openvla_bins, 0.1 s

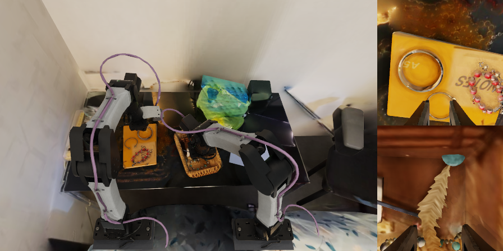R 54 118 936, 3 38 92, 98 -21 6, 36. L -183 5 889, 12 48 87, 28 82 -49, 16. Camera 893, 1 -52 -86

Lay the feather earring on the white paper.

128 128 128 128 128 128 101 128 128 128 128 128 128 44
